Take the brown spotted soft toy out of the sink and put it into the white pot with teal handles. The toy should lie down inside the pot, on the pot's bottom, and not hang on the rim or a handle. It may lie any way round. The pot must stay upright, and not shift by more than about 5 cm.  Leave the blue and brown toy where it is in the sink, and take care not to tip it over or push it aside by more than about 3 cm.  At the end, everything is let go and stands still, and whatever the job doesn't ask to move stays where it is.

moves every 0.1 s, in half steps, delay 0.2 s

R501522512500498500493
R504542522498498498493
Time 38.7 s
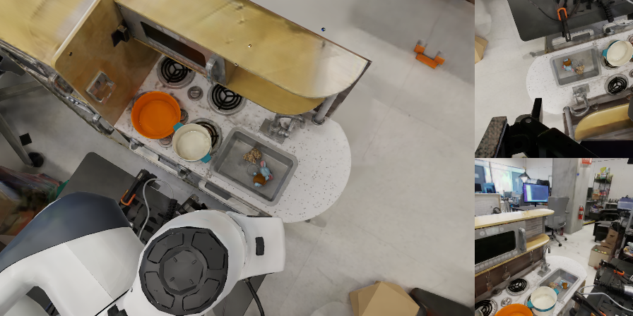C577 R499670261506599513428495569088e399604180

R507580545498494496494
R512610564499492494500
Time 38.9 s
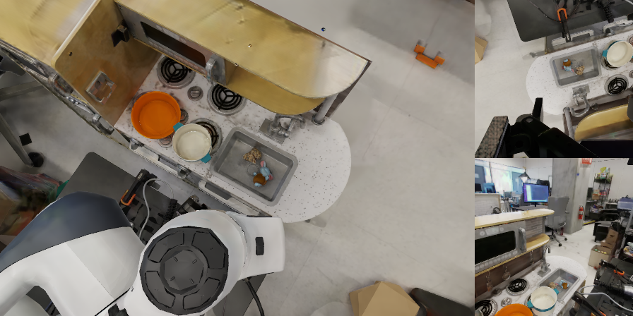C577 R498671262505599513428495569081e399604180

R512636582497488494500
R513650590495488491500
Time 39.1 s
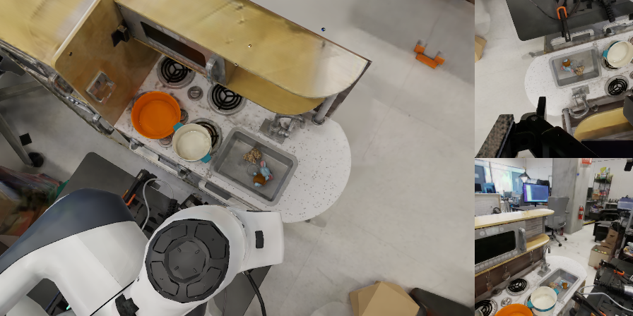C577 R499678265506599513426496568081e401602182

R514656596493486491500
R516656598493486489500
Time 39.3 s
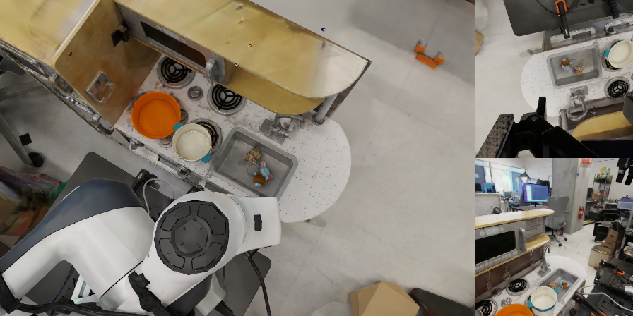C577 R499691273507599512423498564081e407599187

R516656598491484489500
R518656598491484489500
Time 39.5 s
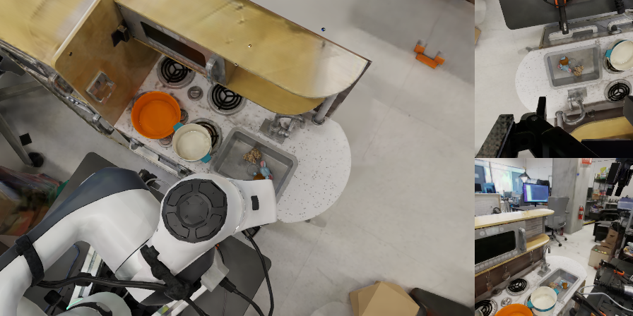C577 R500700278509599511421500562081e412597193

R518656600491482489500
R520658603491482487500
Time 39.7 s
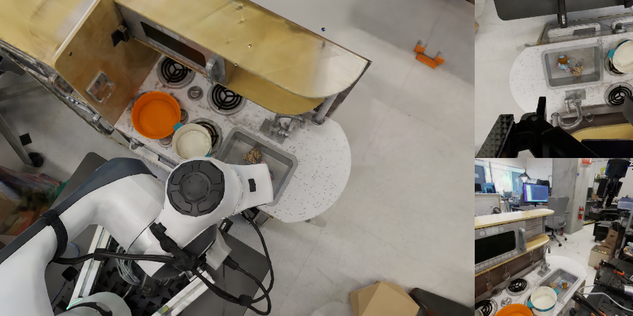C577 R500714286511599510418503557081e421595204

R521658607491482487500
R525656611493482489500
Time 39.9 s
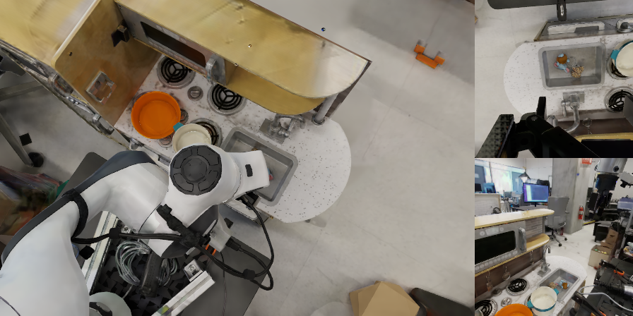C577 R500723291513599509416506554081e426595212

R527658613493482489500
R528660615495484489500
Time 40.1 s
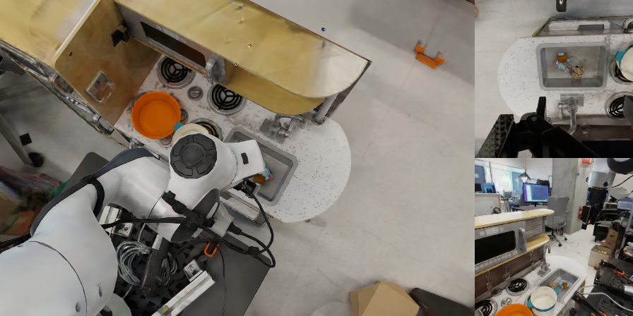C577 R500734297515599507414510550081e434597223

R529664613495484489500
R531668612495486489500
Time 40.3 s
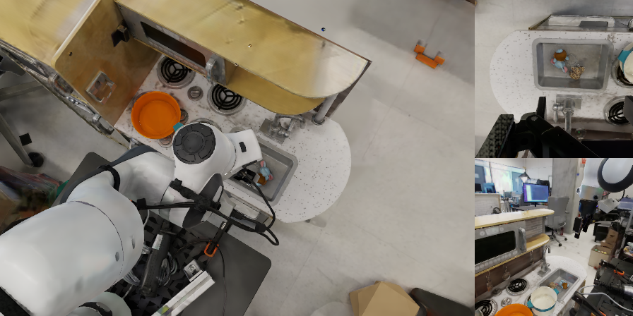C577 R501747306517598506411513544081e443602238

R535670608495486489500
R540672605497486490500
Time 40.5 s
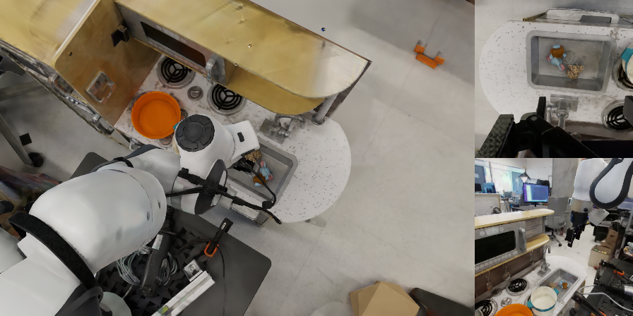C577 R501756311518598505410514541081e447608246

R542674599497488490500
R545676593499492490500
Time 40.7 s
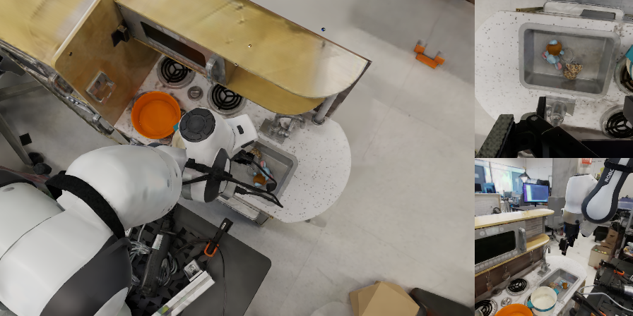C577 R502768317519598504409516538081e451616257

R546664579501494492500
R545652569503496492500
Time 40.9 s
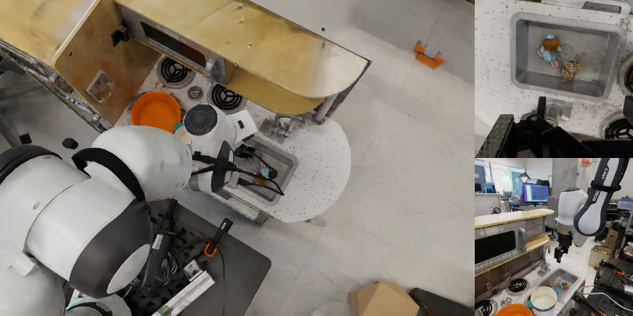C577 R503780323520598504408518536081e453626266

R543622555503498494500
R542598544505500494500
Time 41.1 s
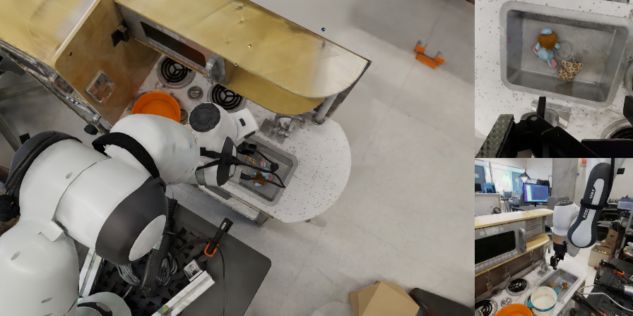C577 R505792327521598503408519534081e455636273

R535566536505500494500
R529544529504502496500
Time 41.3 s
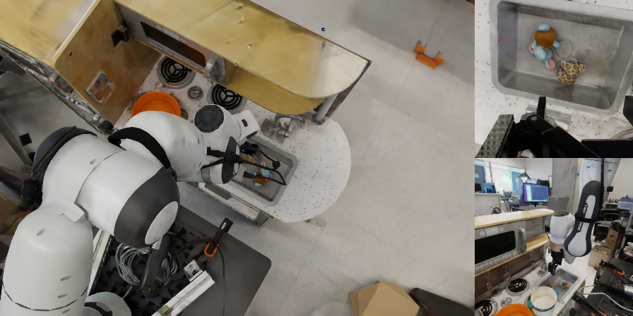C577 R507800328521598503408519533081e457644277

R524524525504502496500
R518510520504502496500
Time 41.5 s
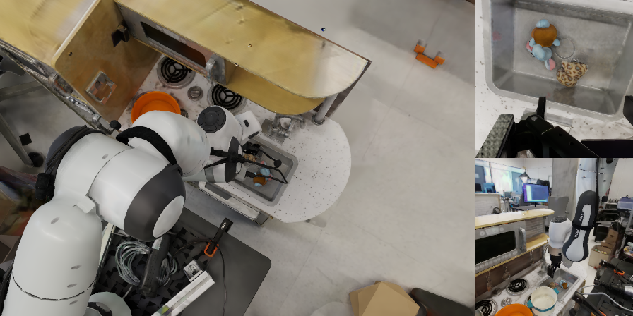C577 R508805330522597503408520533081e458650278

R516502516
R513500513
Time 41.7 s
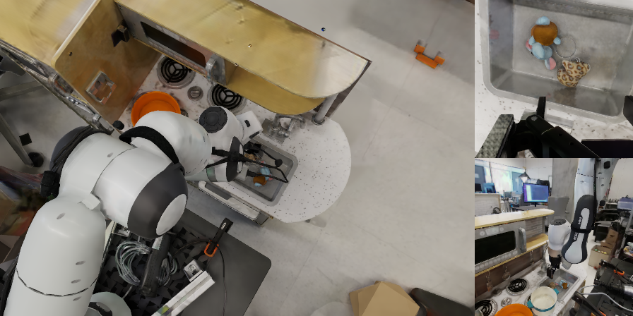C577 R509806331522597503408520533081e458651279

R513498511
R511500511
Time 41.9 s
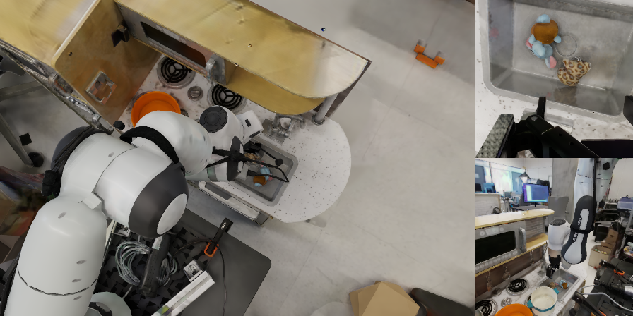C577 R509806331523597503408520533081e458651279

R509500509
R505502507
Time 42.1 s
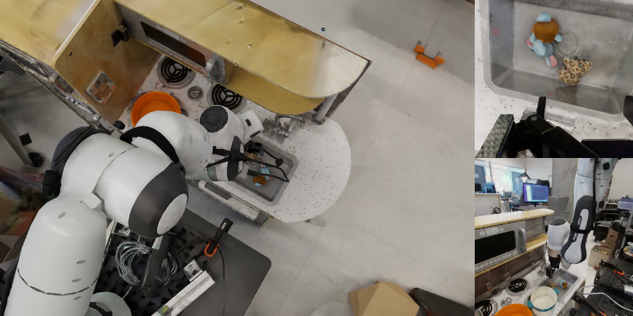C577 R510806331523597504408520534081e458651279

R502502504
hold
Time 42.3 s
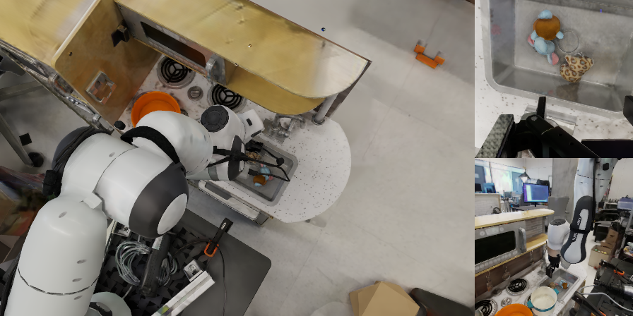C577 R511806332523597504408521534081e458652279

hold
hold
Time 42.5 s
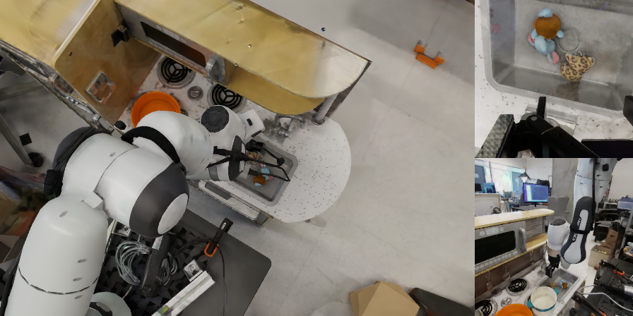C577 R511806332523597505408520534081e458652279

hold
hold
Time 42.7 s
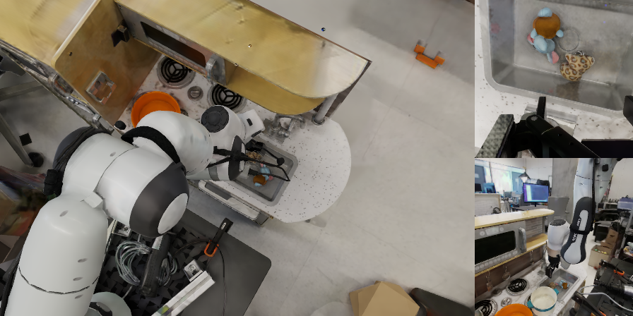C577 R511806332524597505408521534081e458652279

hold
hold
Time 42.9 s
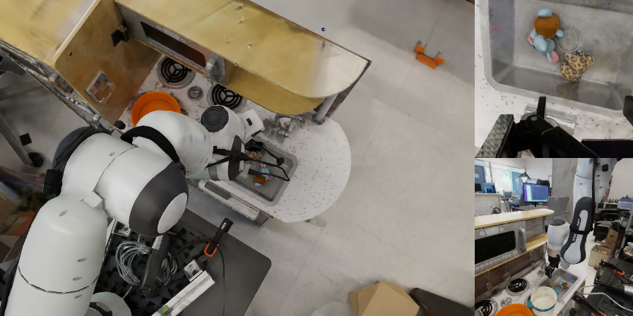C577 R510806332524597505408521534081e458652279

hold
R502518500500496502500
R504536502498492500500
R510568505496482500500
R513594509494472499500
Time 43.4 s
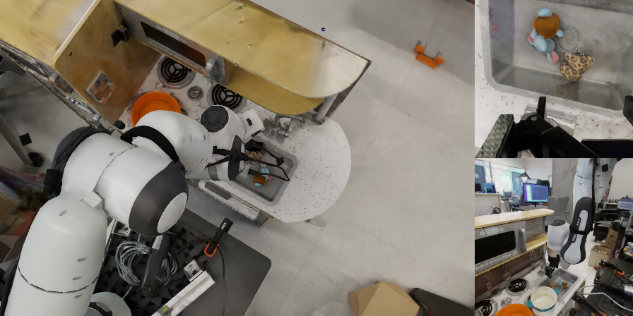C577 R510807332524597504408521534081e458653280

R521612512494470499500
R527620515496474500500
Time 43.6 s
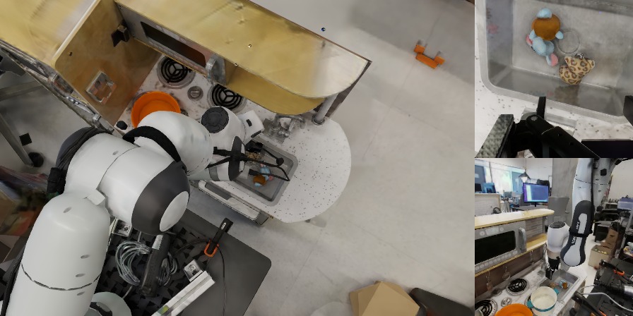C577 R511812332524597504407521530081e459657281

R531614515500480500500
R530604517502486500500
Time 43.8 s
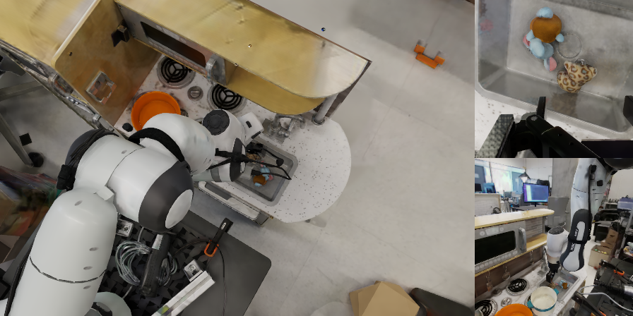C577 R512820332524597503406523524081e460665281

R526586519504490502500
R522570520504492502500
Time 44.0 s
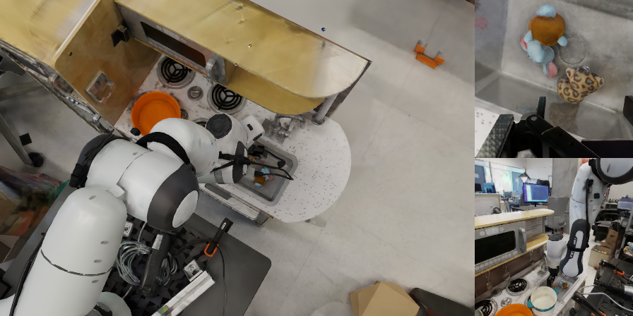C577 R513828332524597503405523521081e461672282

R518550520504494502500
R514534518502494502500
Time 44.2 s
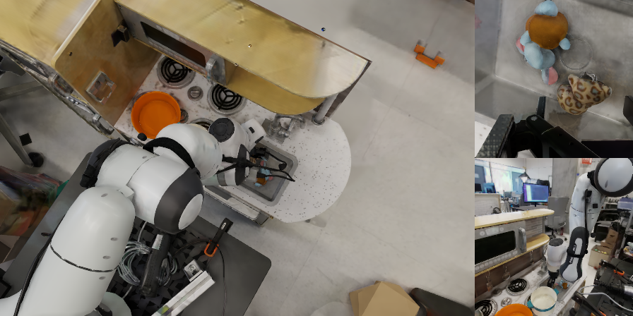C577 R515834332524597504405523521081e463679281

R509520513
R505512511
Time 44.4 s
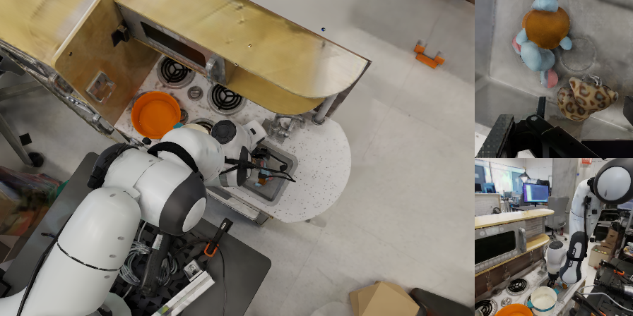C577 R516836333524597504405523521081e463682280

R503506506
R504504504
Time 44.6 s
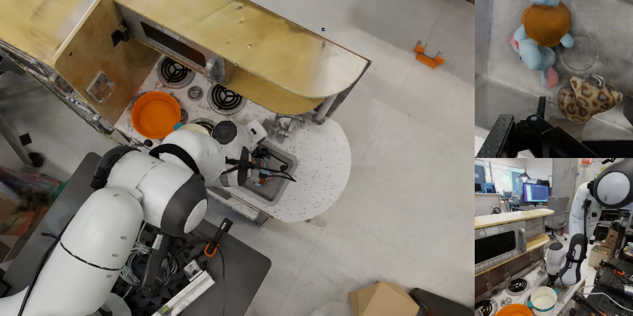C577 R516837334525597505405523520081e463683280

R502504502
hold
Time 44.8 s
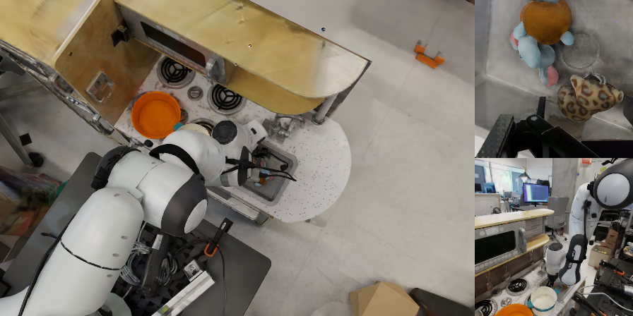C577 R516837334525597505405523520081e463684280

R502502498
R502502498
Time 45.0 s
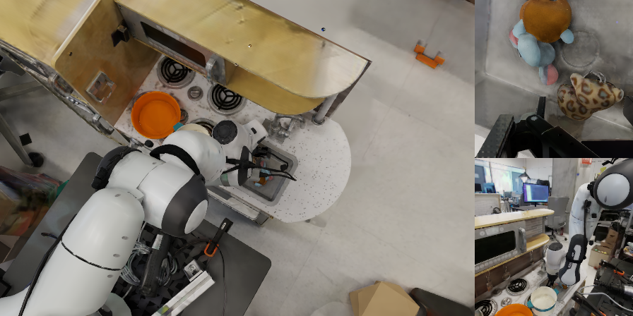C577 R516837335524597506405523519081e464684280

hold
hold
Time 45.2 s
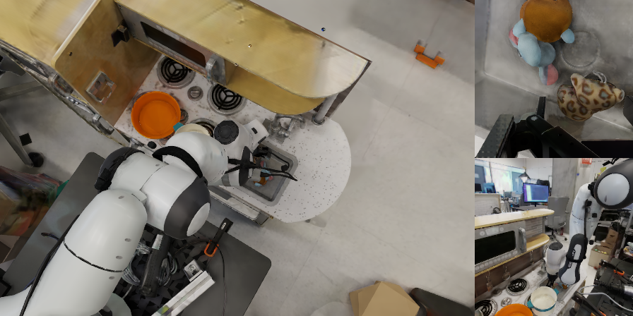C577 R517838334523597505404522519081e465684279

hold
hold
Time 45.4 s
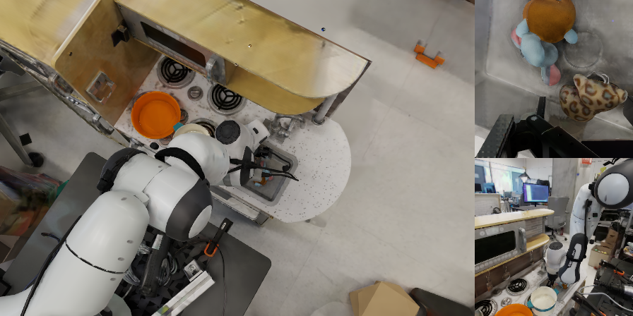C577 R517838334523597505404522518081e466684279

hold
hold
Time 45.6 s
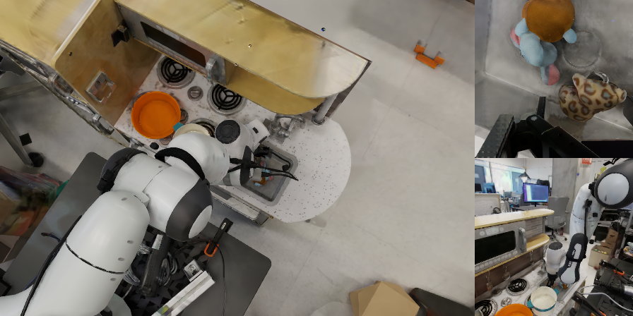C577 R516838334523597505404522518081e466684279

hold
R499500494498494498490
R497500490496486498490
R497502488496484498492
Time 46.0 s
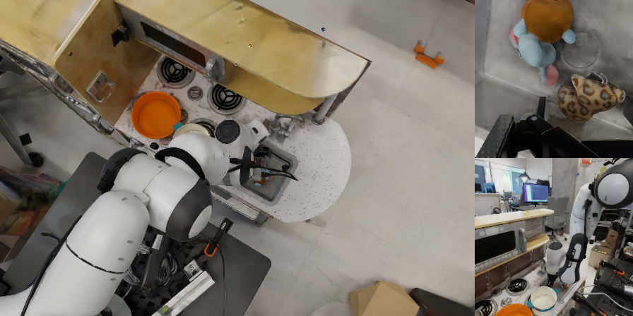C577 R516838334523597505404522518079e466684279

R499500486496486498500
R501498488498492500500
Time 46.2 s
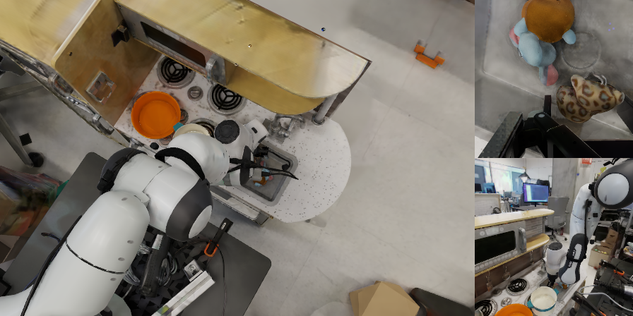C577 R516838334523597505403522514071e466684279

R503496488
R503496490
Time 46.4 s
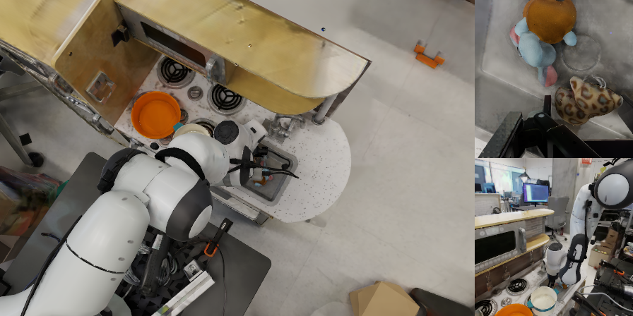C577 R516839334523597504403522511071e466684279

R503496490
R501496492
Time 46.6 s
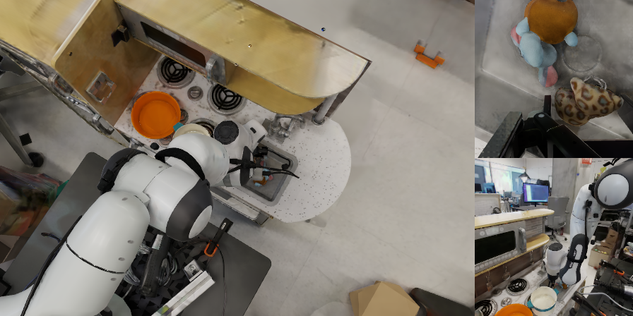C577 R516839334523597504403522510071e466684279

R501496492
R501496492
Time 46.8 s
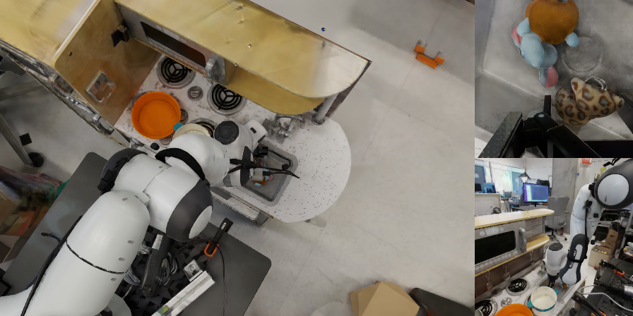C577 R516839333523597504403522510071e466684279

R501496494
R500494496
R498494498
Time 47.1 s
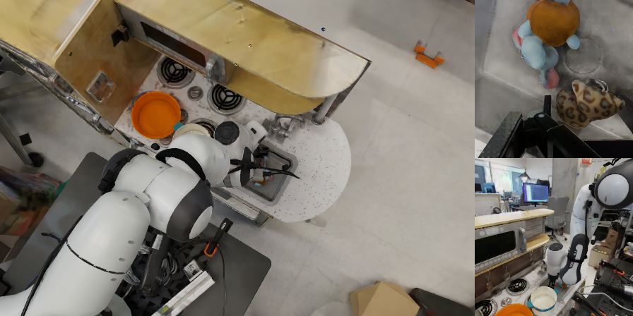C577 R516839333523597504403522510071e466684278

R498492500
R498492502
